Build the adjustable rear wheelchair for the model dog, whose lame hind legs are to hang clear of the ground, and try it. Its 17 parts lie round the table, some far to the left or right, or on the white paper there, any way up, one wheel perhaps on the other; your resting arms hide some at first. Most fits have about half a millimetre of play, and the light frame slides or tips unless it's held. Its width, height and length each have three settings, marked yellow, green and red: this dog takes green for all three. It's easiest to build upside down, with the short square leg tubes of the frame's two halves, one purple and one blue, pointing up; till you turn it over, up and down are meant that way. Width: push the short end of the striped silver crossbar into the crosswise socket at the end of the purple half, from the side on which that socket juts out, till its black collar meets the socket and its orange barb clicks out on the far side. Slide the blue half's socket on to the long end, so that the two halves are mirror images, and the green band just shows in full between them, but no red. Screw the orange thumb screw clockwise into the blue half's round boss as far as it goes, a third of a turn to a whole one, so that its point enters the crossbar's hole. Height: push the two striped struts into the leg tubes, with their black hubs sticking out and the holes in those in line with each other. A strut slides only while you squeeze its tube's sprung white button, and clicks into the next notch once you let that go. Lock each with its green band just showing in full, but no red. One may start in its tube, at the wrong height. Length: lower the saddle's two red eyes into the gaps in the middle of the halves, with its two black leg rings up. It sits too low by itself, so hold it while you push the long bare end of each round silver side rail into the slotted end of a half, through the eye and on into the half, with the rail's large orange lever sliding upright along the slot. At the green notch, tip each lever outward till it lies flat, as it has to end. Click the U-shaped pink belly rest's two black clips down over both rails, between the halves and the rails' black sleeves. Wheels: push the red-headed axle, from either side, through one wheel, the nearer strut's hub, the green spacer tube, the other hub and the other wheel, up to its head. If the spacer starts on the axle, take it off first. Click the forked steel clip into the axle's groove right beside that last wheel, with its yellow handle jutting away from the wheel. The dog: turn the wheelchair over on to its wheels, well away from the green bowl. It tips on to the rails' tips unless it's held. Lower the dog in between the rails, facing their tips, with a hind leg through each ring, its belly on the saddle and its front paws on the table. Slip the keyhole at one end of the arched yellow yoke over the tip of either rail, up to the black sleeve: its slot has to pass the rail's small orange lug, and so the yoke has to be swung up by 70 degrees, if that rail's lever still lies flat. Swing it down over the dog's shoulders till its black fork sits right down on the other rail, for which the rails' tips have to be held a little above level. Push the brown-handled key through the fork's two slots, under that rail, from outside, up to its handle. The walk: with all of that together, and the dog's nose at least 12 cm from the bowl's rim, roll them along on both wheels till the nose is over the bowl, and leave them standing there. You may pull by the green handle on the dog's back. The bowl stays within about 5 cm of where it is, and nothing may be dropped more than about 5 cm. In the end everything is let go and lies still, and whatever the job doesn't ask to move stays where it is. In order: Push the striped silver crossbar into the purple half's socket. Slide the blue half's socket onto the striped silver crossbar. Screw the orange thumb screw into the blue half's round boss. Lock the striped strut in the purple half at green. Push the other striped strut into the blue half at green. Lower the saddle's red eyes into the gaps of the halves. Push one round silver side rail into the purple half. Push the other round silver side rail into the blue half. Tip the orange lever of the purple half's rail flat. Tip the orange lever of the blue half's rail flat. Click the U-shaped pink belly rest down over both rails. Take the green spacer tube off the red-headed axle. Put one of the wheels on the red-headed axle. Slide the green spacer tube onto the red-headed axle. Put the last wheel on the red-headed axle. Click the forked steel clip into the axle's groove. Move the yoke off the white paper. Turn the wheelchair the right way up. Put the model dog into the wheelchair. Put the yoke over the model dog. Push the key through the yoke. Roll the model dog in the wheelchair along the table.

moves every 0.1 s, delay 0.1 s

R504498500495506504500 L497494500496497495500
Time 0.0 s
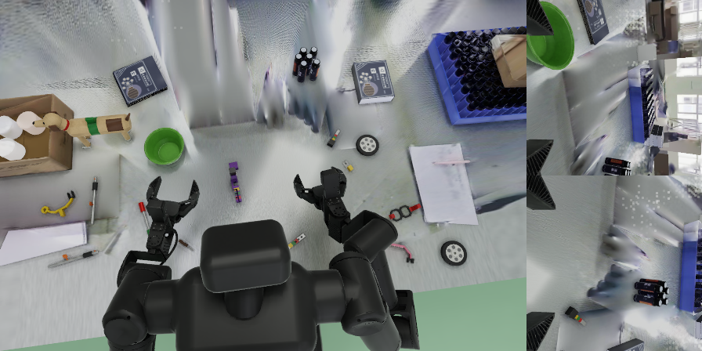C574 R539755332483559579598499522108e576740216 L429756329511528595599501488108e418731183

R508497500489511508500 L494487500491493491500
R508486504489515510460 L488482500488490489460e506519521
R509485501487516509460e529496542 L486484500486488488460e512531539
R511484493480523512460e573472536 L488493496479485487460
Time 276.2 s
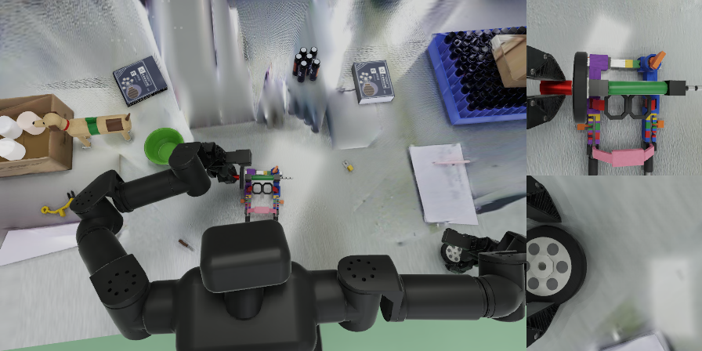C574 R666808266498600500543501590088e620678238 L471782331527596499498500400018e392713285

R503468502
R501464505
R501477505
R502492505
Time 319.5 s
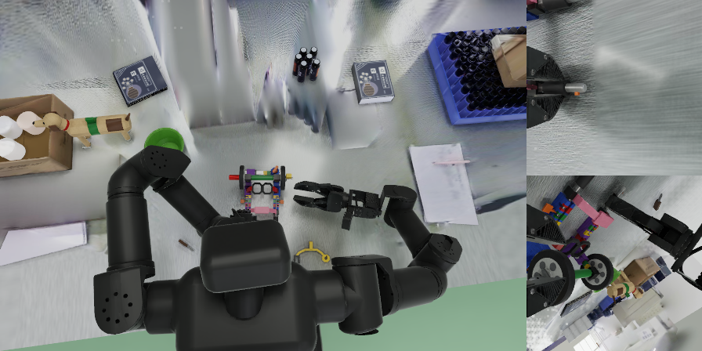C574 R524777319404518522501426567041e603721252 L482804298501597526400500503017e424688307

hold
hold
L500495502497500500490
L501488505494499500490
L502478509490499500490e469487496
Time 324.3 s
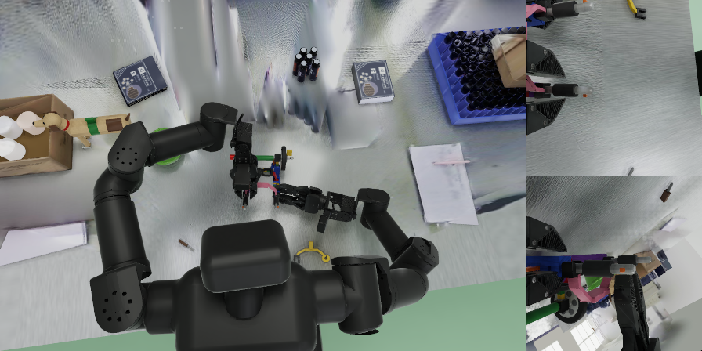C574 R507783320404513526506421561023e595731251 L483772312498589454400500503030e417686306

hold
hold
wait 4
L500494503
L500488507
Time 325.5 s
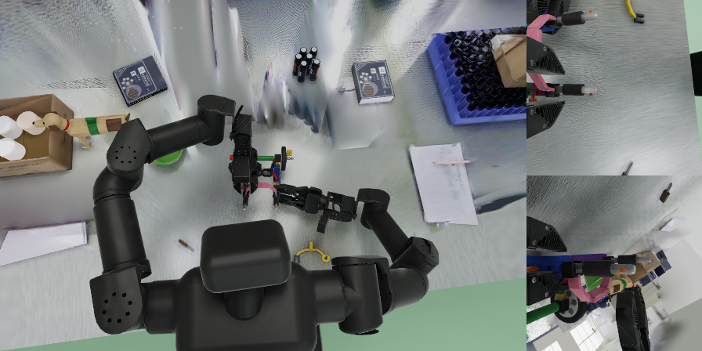C574 R507783320404513526506421561023e595730251 L481764315499589454400500503032e414682306

R500494496495497499490 L454482501e461490489
R499488491490495498490 L455482499e463490487
R500480487482493496490 L456482499
R500474485475493496490 L456481499
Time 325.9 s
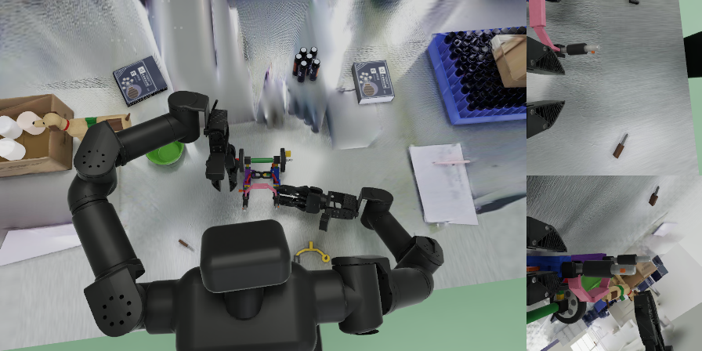C574 R507779317403519517500433574023e600725251 L462757315499589454400500503032e402678302

R500476482472495498490 L474489500
R499480480471497500490 L492496501
R498484483471498500490 Le504490502
R498487488472499500490 Le504488502
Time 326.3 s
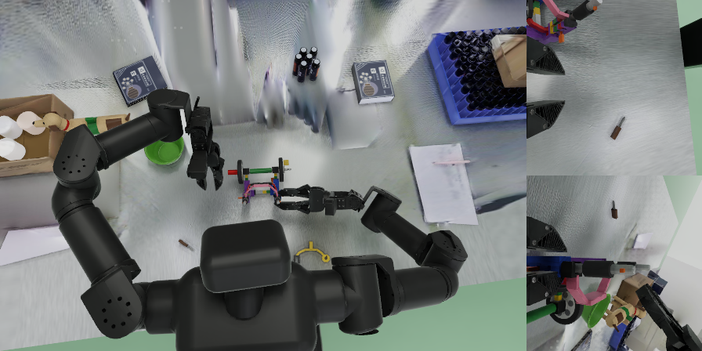C574 R507771309403525502496476597023e609713251 L456755314499589454400500503032e396675299

R498488493472499500490 L498498502
R498488495472499500490 L499499501
R498488498472499500490
R498488500472499500490
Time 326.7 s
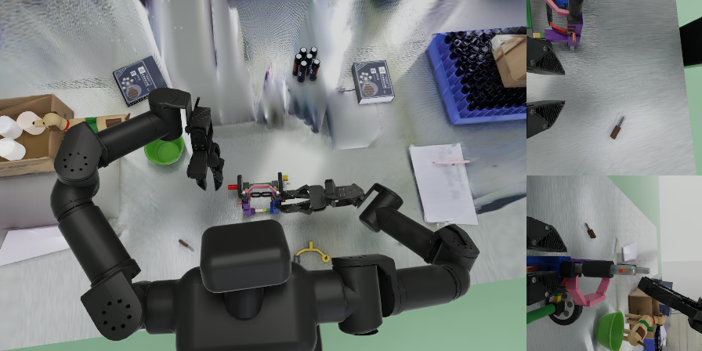C574 R507768306403524491495516599023e611708253 L456754314499589454400500503032e397673300

R497487503472499499490 Le503492501
R497486505473498500490 Le504491502
R498488507473498500490e493507512 L498498501
R497492508471499500490
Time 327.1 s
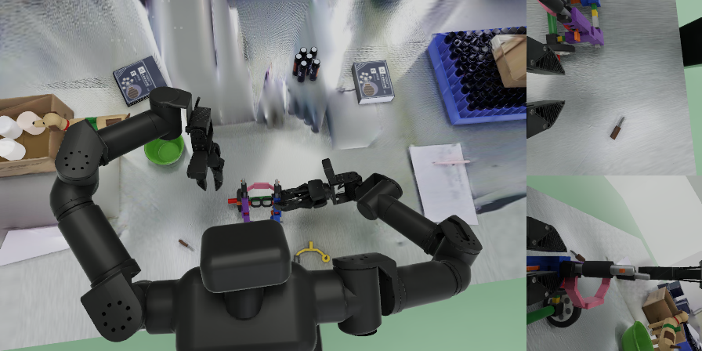C574 R506765307404518479494561579023e610708258 L456754315498589454400500503032e397672300

R496495509471500500490
R496498509471499500490
R496503507471499500490
R496506506471499499490
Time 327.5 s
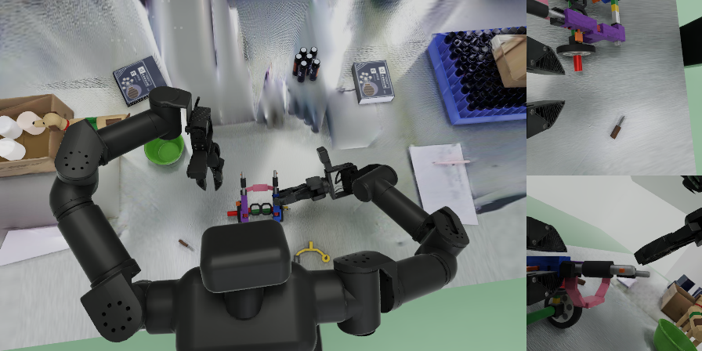C574 R505766308404509474495587550023e604713264 L456754315498589454400500503032e397671300

R496511504470499499490
R495514503469499499490
R496513500475499500490 Le504495501
R497510499481499500490 Le504495502
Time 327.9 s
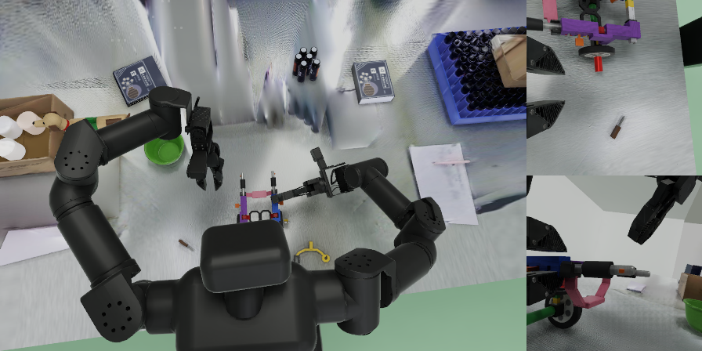C574 R504772308405498470496600507023e595719273 L456754314499589454400500503032e398671300

R499505500490500500490
hold
hold
hold
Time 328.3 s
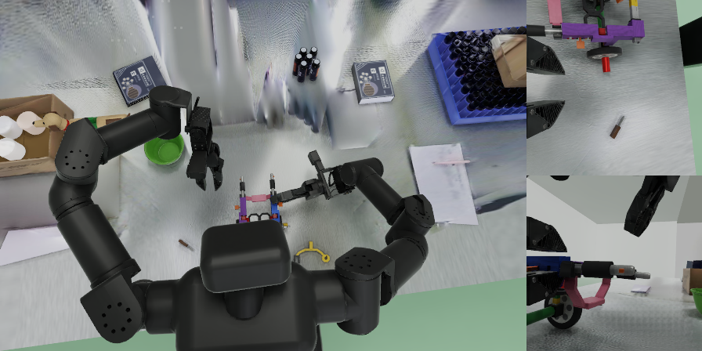C574 R504773308404496471496600501023e592721275 L455754314498589454400500503032e397669299

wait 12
L483500510504499502500
L466500520508499503500
L455500526511498503512
L452501527512498503512
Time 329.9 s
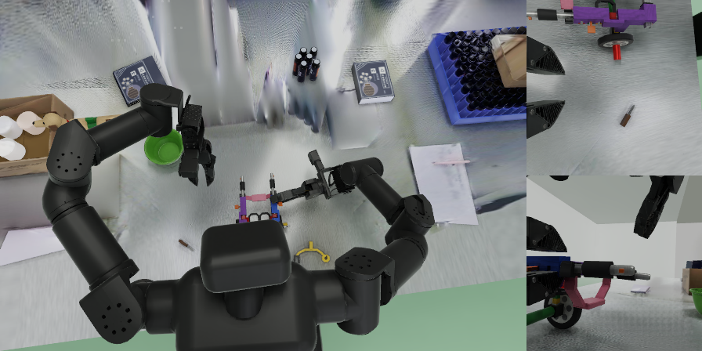C574 R504773308404496471496600501023e592721275 L444755321495593464400496502035e392668296

L448500529513497503509
L445500531514497503500
L443500533514498504500e475508480
L442500533515498504500e477511480
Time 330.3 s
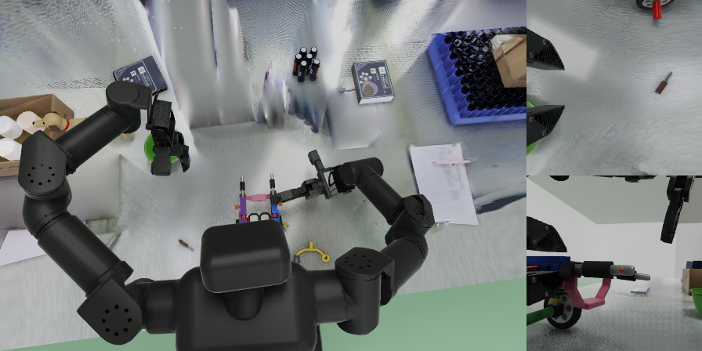C574 R504773308404496471496600501023e592721275 L421755335490598483401490499043e383668289

L443502531515497502500
L442501531514497502500
L441501531514497503500
L441502531514497503500
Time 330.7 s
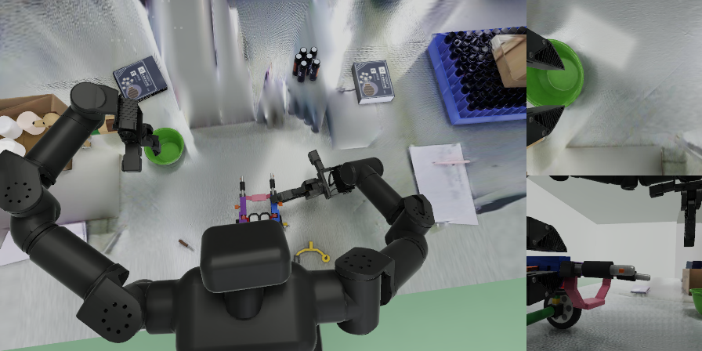C574 R504773308404496471496600501023e592721275 L396755349486599505401486493043e375671282

L441502530514498502500
L441502530515498502500
L441503529514497502500e490512486
L443503529514497502500e492512489
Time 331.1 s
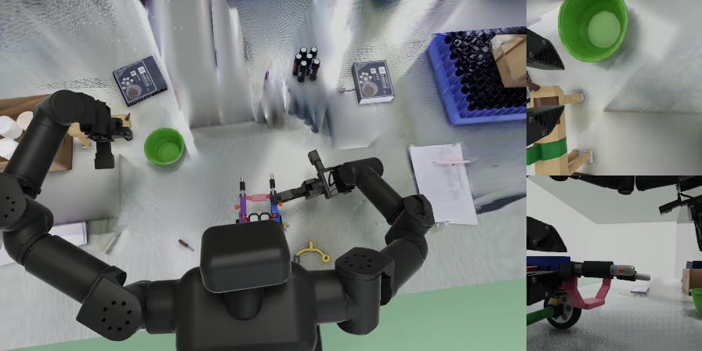C574 R504773308404496471496600501023e592721275 L371755362482595526402484488043e371673277

L448504526513498501500
L450503524512498502500
L453502524512498502500
L455502525512499501500
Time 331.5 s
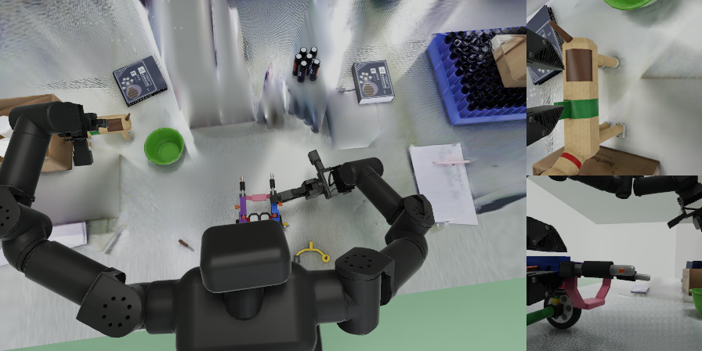C574 R504773308404496471496600501023e592721275 L351756375479588544402485484043e369676274

L473503512506499501500
L491504500
L500502499
hold
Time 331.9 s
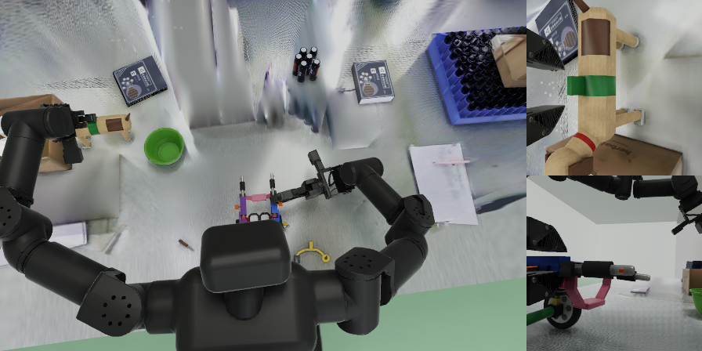C574 R504773308404496471496600501023e592721275 L344756378478585548403485482043e369678274

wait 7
L498511504
L497521507500501499500
L498525507
L496522506
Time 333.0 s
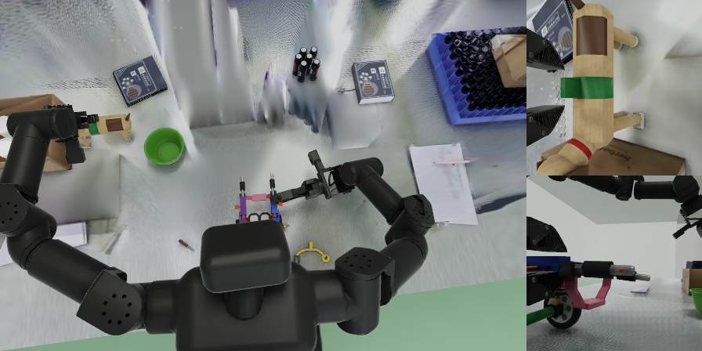C574 R504773308404496471496600501023e592721275 L344762380479585549402486483043e371679276

L497519507
L496517507
L497511505
L498506502
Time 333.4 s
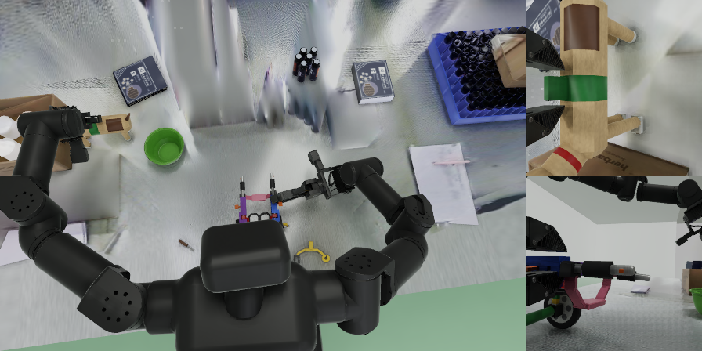C574 R504773308404496471496600501023e592721275 L342769383479585548402486483043e374682280

L499502501500500499460
L501501500500500499460
L500500500500500500468
L501500500500500500474
